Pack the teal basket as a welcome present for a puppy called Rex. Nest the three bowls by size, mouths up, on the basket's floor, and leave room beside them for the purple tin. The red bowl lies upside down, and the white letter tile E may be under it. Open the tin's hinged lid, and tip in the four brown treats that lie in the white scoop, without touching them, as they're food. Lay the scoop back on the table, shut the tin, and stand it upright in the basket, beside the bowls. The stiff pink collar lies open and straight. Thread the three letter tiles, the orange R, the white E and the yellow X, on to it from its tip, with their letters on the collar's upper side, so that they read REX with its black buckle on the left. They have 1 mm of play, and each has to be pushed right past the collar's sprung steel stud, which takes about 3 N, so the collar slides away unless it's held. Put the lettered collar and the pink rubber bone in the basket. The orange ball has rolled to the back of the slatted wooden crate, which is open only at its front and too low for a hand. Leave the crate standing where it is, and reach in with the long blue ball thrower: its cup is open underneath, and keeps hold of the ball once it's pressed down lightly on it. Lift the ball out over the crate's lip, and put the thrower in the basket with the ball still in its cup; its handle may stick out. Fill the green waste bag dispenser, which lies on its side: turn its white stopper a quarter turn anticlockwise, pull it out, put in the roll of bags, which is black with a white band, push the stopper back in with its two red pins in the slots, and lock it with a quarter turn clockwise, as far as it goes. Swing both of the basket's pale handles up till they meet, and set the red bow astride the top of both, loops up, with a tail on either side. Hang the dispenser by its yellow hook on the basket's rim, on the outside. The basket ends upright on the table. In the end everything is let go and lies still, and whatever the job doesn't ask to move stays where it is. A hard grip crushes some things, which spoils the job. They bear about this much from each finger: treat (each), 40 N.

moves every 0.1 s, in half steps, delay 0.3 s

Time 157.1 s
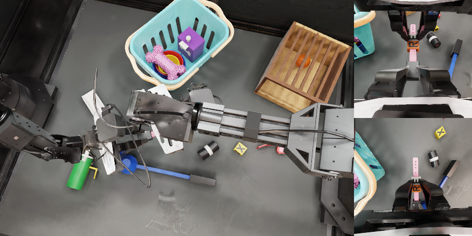C573 R495663296529595510530501405026 L476662290578558524471500596023

R498500500500500500513
hold
R501498506
R501498506
R501498506
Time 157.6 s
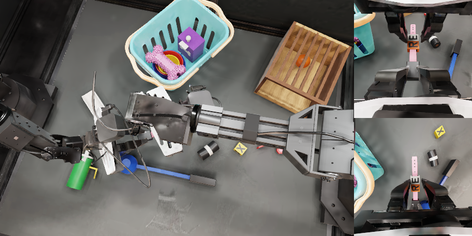C573 R495663295529595510531501405039 L476662290578558524471500596023

R497482503
R490466500
R493466497494488499500
R500474498490476500500
R511480502480456502500
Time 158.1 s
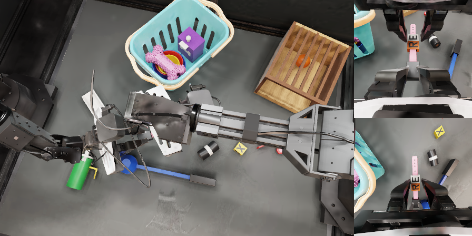C573 R494660295529595510530501405039 L476662290578558524471500596023

R515476503473440506500
R526472506462418506500
R535474511457402508500
R537480508459406511500
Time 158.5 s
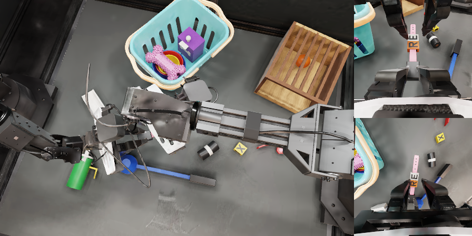C573 R494657293527596507554491417039 L476662290578558524471500596023

R534484505466418514500
R535486500473422516500
R534488496476422520500
R536492496479422523500
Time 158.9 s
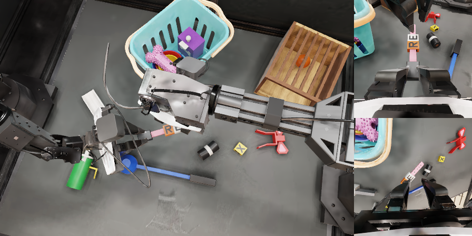C573 R499655294521598496592479467039 L476662290578558524471500596023

R536494496481422525500
R538498496483422524500
R536500496483424524500
R538506494485424526500
